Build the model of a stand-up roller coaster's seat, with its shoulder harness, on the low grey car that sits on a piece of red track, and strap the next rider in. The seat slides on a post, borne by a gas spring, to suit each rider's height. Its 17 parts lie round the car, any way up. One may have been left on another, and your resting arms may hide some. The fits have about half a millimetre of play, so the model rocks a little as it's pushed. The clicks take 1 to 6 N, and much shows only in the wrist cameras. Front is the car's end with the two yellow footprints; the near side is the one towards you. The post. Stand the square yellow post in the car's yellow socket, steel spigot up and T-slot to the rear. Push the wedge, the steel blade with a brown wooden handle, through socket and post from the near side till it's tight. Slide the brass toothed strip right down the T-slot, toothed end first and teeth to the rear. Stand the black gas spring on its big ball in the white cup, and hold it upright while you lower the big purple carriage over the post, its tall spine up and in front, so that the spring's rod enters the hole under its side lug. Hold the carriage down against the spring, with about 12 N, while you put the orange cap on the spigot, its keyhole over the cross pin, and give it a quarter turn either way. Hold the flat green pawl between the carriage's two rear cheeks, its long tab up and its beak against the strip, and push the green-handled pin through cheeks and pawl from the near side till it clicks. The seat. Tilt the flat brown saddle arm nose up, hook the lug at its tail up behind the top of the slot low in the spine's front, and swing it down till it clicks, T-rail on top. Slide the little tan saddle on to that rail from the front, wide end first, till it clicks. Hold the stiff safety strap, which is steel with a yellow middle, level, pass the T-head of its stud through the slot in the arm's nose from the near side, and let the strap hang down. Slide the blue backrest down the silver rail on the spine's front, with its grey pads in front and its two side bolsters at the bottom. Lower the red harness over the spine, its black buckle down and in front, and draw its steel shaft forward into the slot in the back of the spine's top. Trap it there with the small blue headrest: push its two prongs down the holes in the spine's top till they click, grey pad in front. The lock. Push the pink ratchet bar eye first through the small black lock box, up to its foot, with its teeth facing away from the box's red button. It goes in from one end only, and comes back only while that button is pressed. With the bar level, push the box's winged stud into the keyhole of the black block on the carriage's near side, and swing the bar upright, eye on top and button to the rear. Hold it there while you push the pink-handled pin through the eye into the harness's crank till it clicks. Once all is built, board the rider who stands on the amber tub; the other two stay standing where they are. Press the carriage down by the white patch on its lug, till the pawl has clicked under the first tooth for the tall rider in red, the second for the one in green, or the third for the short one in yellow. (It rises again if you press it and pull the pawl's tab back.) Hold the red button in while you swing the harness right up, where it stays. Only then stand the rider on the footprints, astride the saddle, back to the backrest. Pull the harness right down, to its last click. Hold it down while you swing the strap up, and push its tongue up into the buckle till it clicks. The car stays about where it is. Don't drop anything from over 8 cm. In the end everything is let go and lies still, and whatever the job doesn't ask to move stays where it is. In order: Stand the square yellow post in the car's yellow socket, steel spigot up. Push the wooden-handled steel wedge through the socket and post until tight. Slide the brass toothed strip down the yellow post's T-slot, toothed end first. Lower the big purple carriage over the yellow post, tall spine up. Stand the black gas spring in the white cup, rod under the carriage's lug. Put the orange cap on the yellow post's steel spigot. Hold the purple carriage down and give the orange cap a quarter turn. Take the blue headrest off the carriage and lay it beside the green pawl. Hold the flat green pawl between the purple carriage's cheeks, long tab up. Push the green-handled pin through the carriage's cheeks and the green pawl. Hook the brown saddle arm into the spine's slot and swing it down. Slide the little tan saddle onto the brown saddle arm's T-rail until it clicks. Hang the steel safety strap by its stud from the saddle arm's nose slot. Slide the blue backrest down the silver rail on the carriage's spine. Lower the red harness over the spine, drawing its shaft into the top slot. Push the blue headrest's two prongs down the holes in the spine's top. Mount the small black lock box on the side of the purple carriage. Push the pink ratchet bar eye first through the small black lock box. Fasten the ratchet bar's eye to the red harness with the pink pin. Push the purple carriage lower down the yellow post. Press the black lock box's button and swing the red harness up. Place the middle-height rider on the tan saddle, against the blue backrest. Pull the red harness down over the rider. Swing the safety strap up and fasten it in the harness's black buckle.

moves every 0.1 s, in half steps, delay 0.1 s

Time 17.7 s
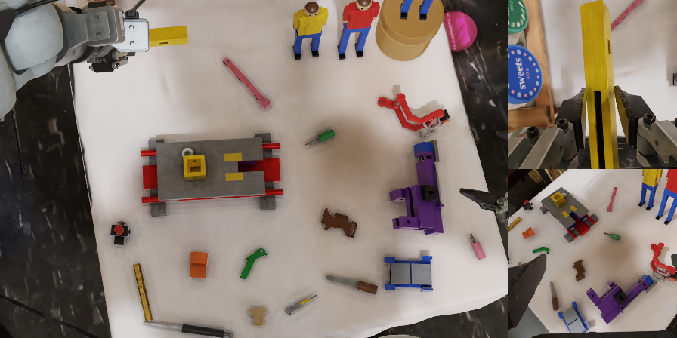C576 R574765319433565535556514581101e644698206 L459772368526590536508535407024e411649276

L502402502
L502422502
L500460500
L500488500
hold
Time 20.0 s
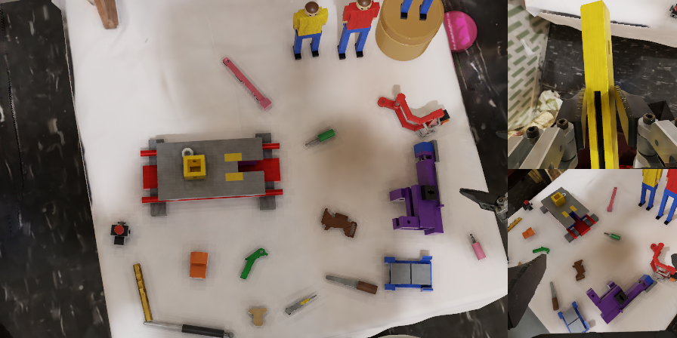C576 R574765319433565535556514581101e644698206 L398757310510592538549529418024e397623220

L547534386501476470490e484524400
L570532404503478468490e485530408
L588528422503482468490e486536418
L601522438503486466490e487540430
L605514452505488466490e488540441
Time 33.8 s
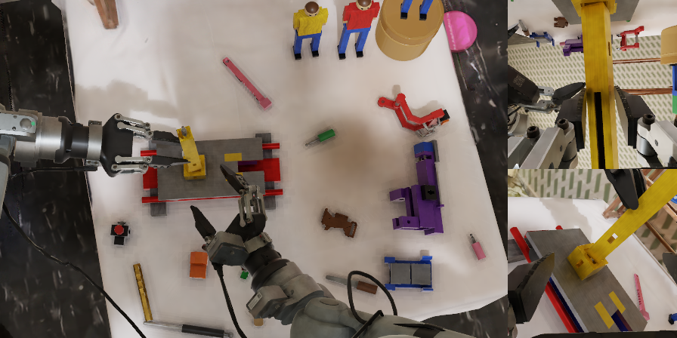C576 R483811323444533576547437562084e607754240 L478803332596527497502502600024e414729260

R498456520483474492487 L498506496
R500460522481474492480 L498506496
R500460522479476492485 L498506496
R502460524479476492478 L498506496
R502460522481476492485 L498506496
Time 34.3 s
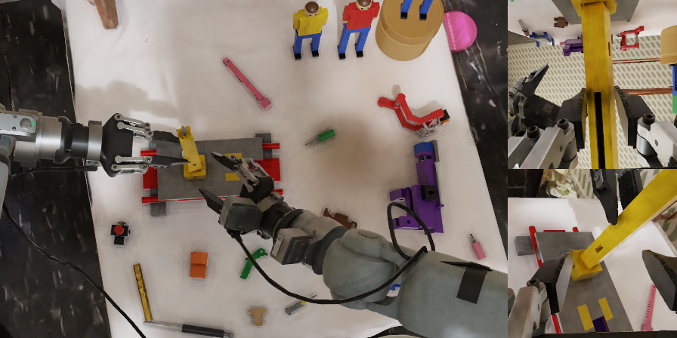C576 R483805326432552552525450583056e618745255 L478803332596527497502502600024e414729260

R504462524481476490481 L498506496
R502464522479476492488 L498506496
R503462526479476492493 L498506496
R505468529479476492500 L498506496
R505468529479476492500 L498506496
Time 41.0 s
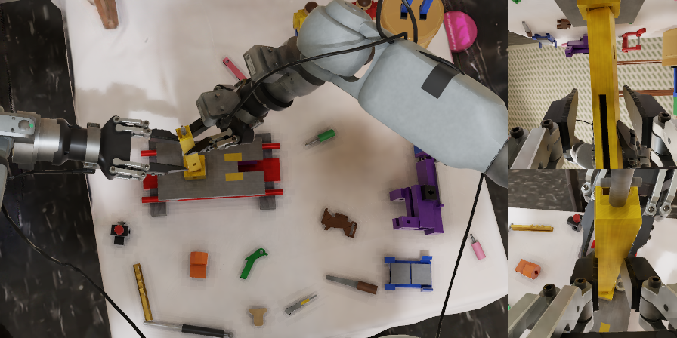C576 R476797332434571475466502594020e598734298 L475803330596528497503503600038e413728260

L478490498
L482492498
L484492498
L484496496
L482496494
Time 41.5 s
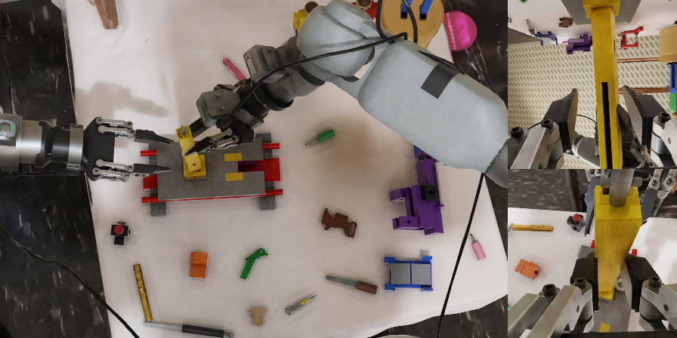C576 R476797332434571475466502594020e598734298 L471801330596527497502503600038e410725260

L482498494
L482496494
L488498497
L492498499
L496500500
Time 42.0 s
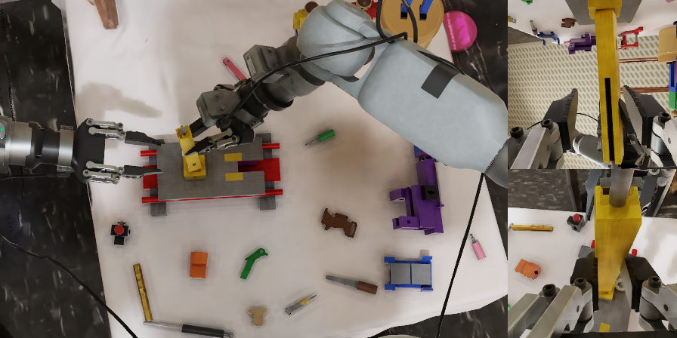C576 R476797332434571475466502594020e598734298 L468800329596527497502503600038e409722261

hold
hold
hold
hold
hold
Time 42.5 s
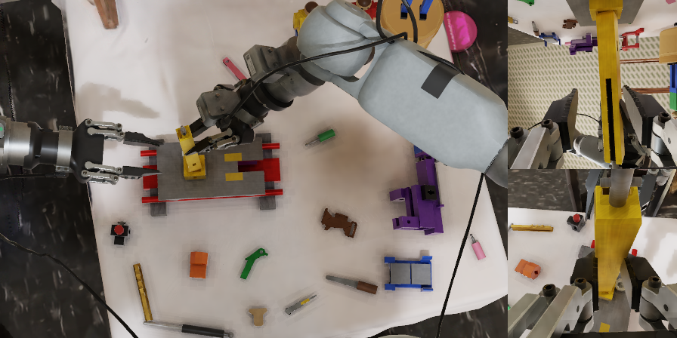C576 R476797332434571475466502594020e599734297 L467800329596528497502503600038e408721262

R502496502
R502488502
R502488502502510500490
R500490500502518502490
R499490492502522504490
R497490490502526504490
R497490490502526504490
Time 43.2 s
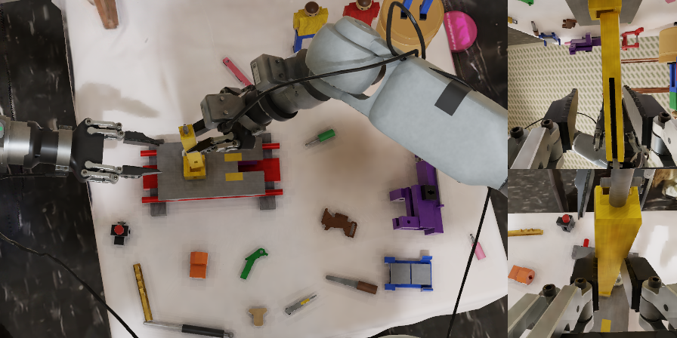C576 R477797333431571488483500599020e603736292 L467800329596528497502503600038e409721262

R497490490502524504490
R497494492500512504490
R497498492
R498496498
R498496500
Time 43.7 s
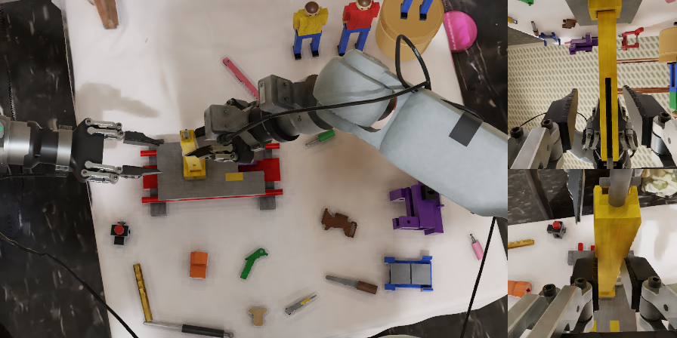C576 R477797331429570496493499600020e607739286 L467800329596528497502503600038e409721262

R498496500
R498496500
R498496498
R498496498
hold
R496494500500502502490
R496492500
R496496500
R498498500
R498502502
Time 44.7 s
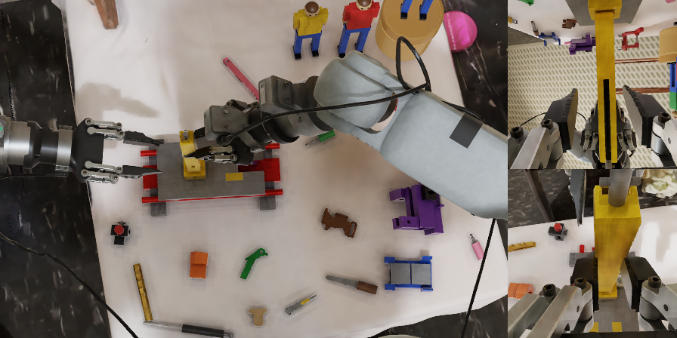C576 R477797331428570496494499600020e607739285 L467800329596528497502503600038e409721262

R498502502
R498502502
R500502500e505492509
R500504500e505490509
R500504500
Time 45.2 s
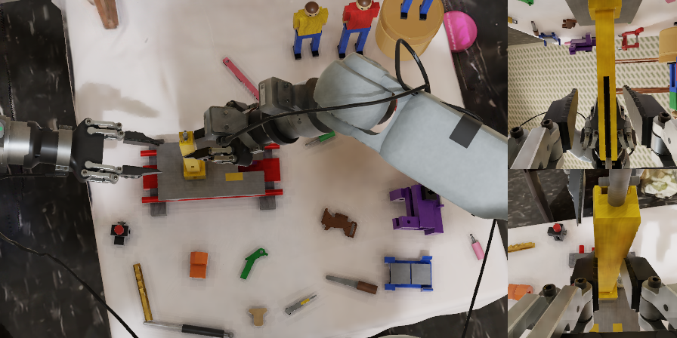C576 R477798331428569496494499600020e608739285 L467800329596528497502503600038e409721262

R500504500
hold
hold
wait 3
R500514500
R500528500
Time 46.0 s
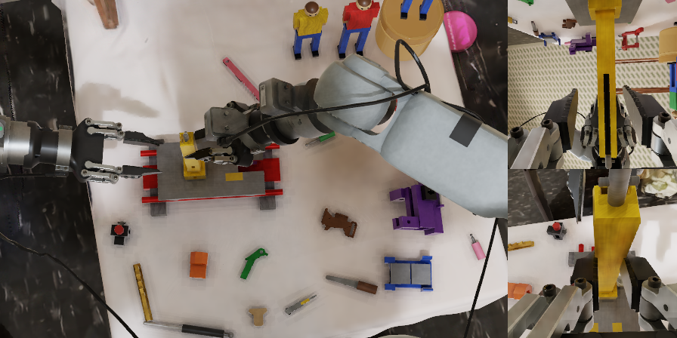C576 R476799331428569496494499600020e608739286 L467800329596528497502503600038e409721262

R500534502
R500530502
R500522502
R500518502
R500516502
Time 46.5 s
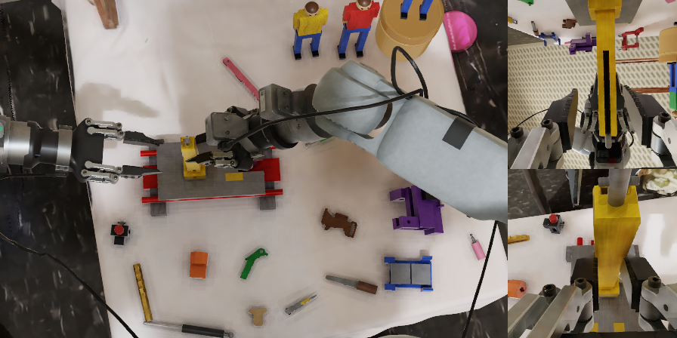C576 R476806331428569496494499600020e606740285 L467800329596528497502503600038e409721262

R500516502
R500514502
R500514502
R502512500
R502508500
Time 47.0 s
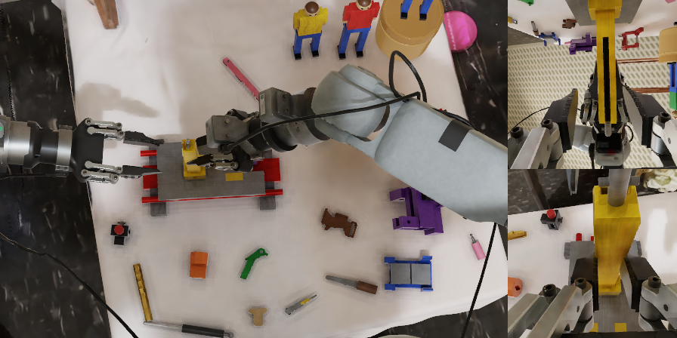C576 R476809331428569496494499600020e606741285 L467800329596528497502503600038e409721262

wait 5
R500500500
R500498500
R500498500500502500520
R500500500500500500520
R500500500500500500517
R500498502500500500505
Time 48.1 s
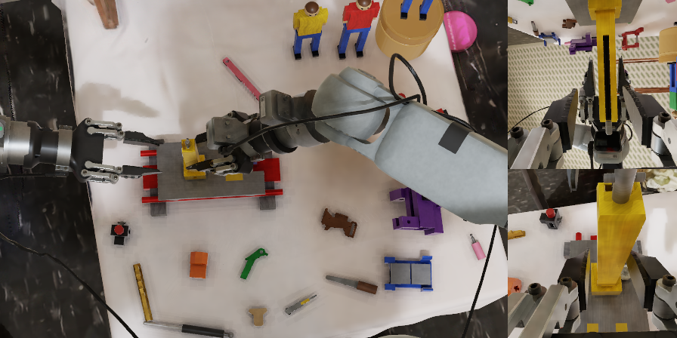C576 R477809331428569497494499600038e606741284 L467800329596528497502503600038e409721262

hold
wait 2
R516484502
R530468501
R538462504
R534466501
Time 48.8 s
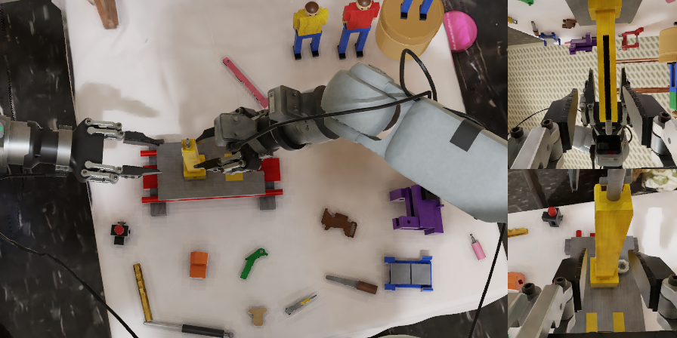C576 R481804332428569497494499600038e609739284 L467800329596528497502503600038e409721262

R518482498
R506494499
R500500496
R500502496
R500502496
hold
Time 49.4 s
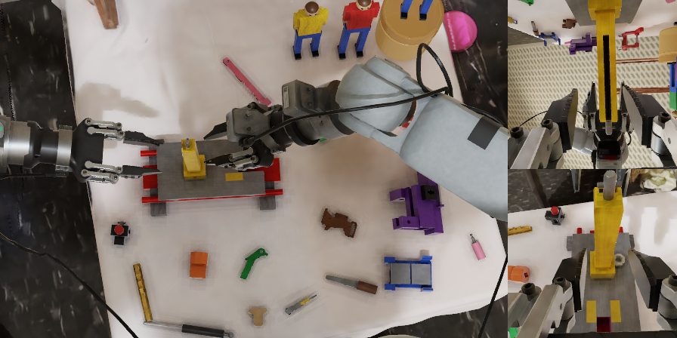C576 R484802332428569497494499600038e613736284 L467800329596528497502503600038e409721262

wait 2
R511492491504488500500
R520484484508476499500
R531480487514470497500
R532476485516466498500
R536480481516462498500
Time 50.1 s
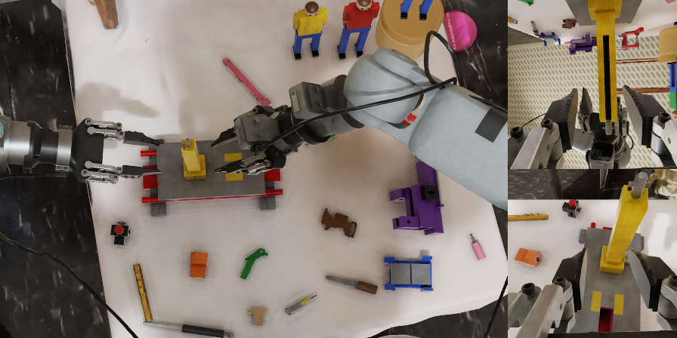C576 R489799327430571487474492596038e615732287 L467800329596528497502503600038e409721262

R534480481516462498500
R538486482516464498500
R538488480516464498500
R540492478514462497495
R540494478514462497495
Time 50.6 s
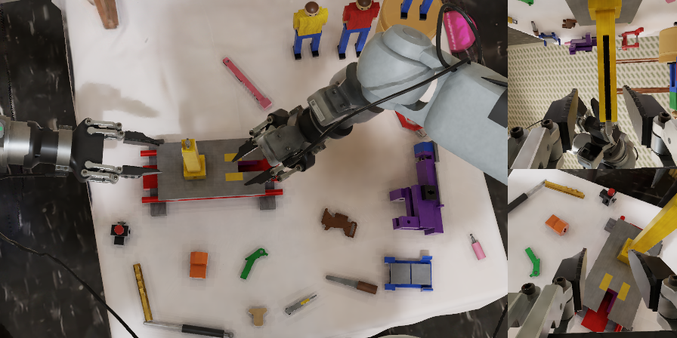C576 R499795320438574474443481580037e618726291 L467800329596528497502503600038e409721262

R540502482516464498495
R542506480516464498500
R540508478514462499500
R538512480514462497500
R538518482514464497500
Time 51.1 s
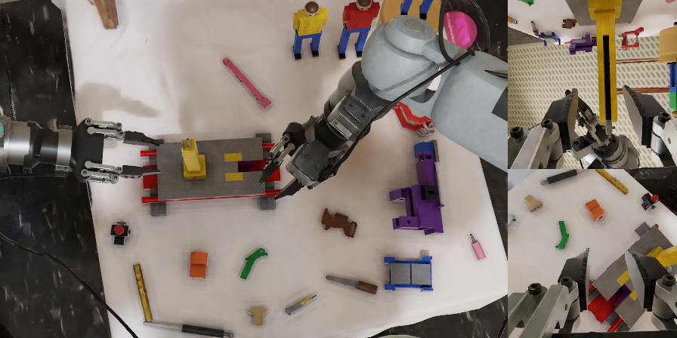C576 R509797314450579465420473554033e619722293 L467800329596528497502503600038e409721262

R538518482514464497500
R538522482516464498500
R534524481516462498500e502476516
R534526479514462497495e500474520
R534528483514462497495
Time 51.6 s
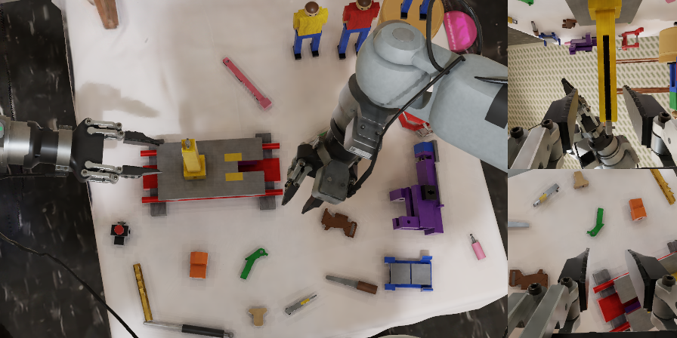C576 R518803309464585462407470520031e619719295 L467800329596528497502503600038e409721262

R532530483514464497495
R530530483514464497500
R526530480514462499500e494486516
R526534480512462499500e494482518
R530534483514462497500
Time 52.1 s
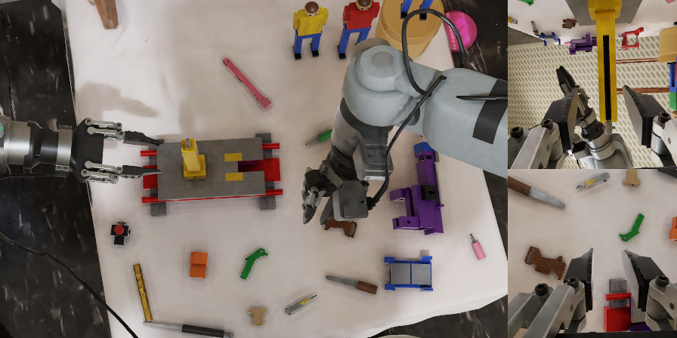C576 R526811305478590463405471485027e618715299 L467800329596528497502503600038e409721262

R528534485514462497500
R520534478512462499500
R530536483515460495500
R532536485515460495500
R526534480512460497500e470464535
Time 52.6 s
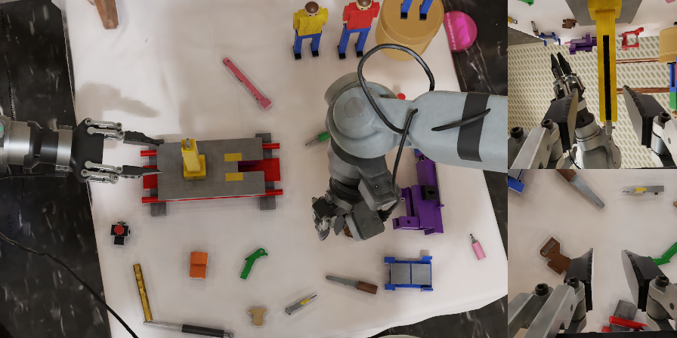C576 R532821301491595471416477451027e614707306 L467800329596528497502503600038e409721262

R526534480515462495500
R524536478515462495500
R521536472512462497500e474494518
R521536468510462497500e470492521
R519530470512462497500
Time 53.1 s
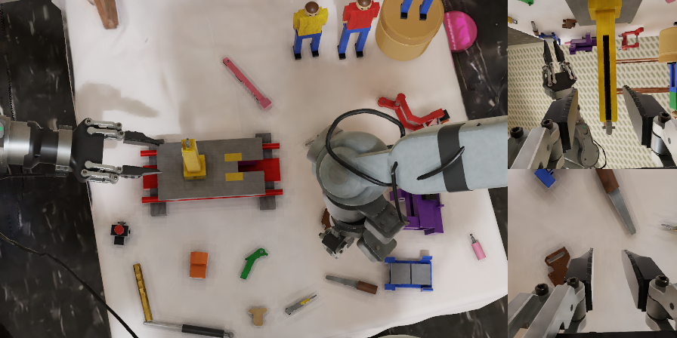C576 R538830296502598482437488424027e608704312 L467800329596528497502503600038e409721262

R515524465512464497500
R509512471506478499500e472486519
R503496468506476499500e461474528
R500480476514466497500
R497474470512466499500
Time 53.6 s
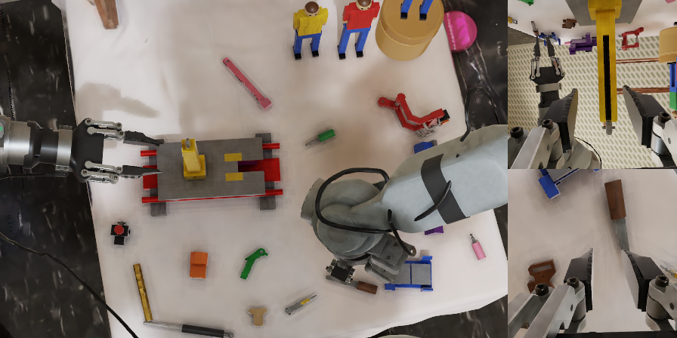C576 R540832290507600495459498409027e600702316 L467800329596528497502503600038e409721262

R493472471508472499500e453470528
R497482490504484498500e459470524
R498492500502494500500
R506500505
hold
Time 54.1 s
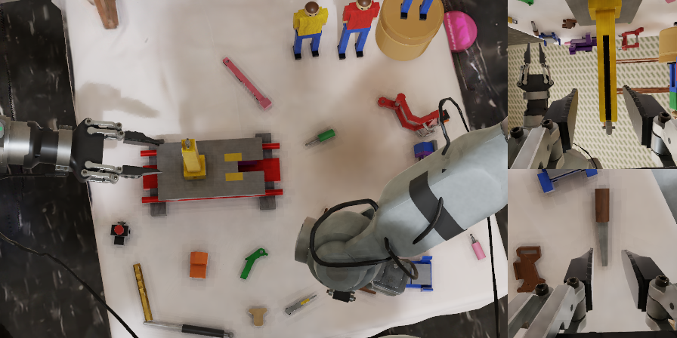C576 R539829286508600498470501405027e593699320 L467800329596528497502503600038e409721262

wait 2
R504520502500498498500
R508542501500498496500
R510548497e450508513
R509540495e446496517
R510526505
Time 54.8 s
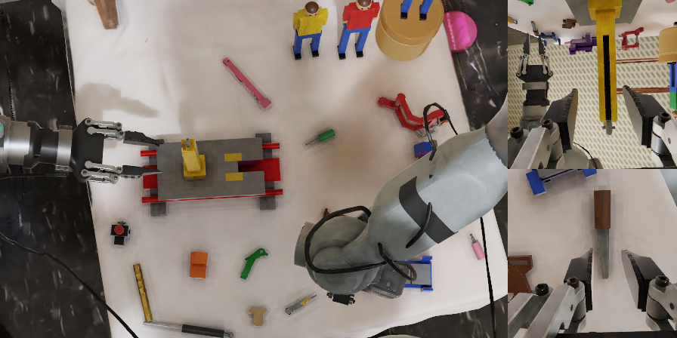C576 R540836285509600498471501404027e589700321 L467800329596528497502503600038e409721262

R507520507
R502512502500500498474e475494508
R500506498498500498474e477492508
R502500504500500500484
R502500504500500500493
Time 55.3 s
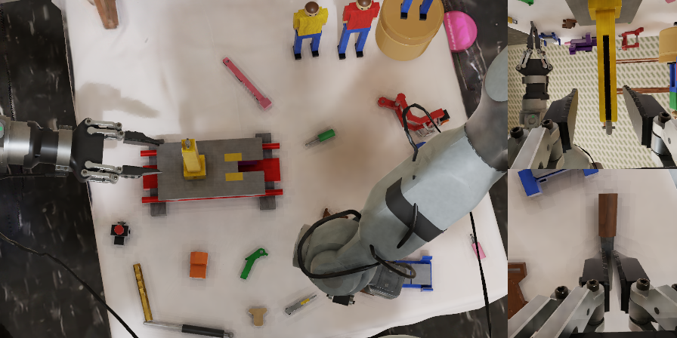C576 R540839286510600498471501404009e583699322 L467800329596528497502503600038e409721262

R502500500500500500493
R500500500500500500493
R500478500
R500458500
R500448502e488448515
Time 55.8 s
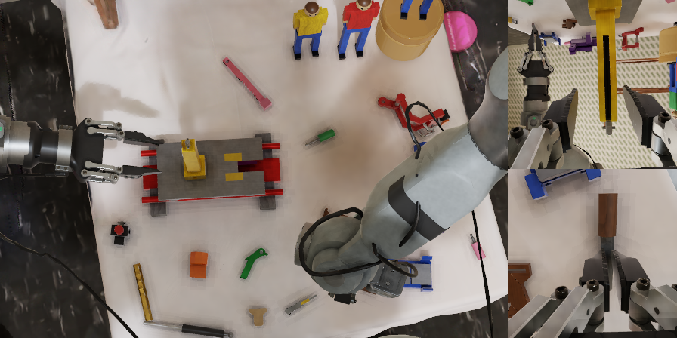C576 R541835286510599498471501404009e583697323 L467800329596528497502503600038e409721262

R496450502e478442516
R498470502
R500490498
hold
hold
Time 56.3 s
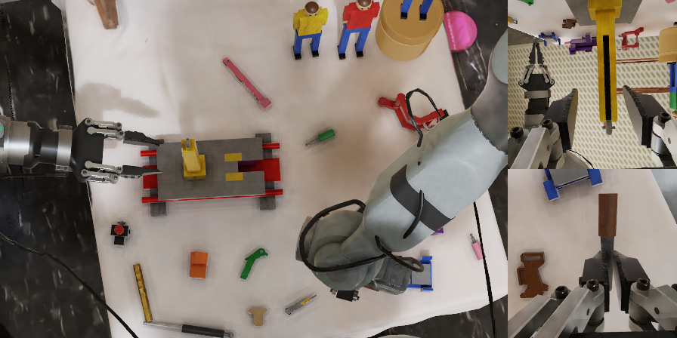C576 R541829286510600498471501404009e583689325 L467800329596528497502503600038e407721260

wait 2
R485496492497510506493 L499498486494490497500
R469494487495518512493 L499496474488482497500
R455486491490526519493 L499496450480476494500
R450478497488530521493 L508490444479472492500
R453472511490532521493e547480491 L514486441477472492495
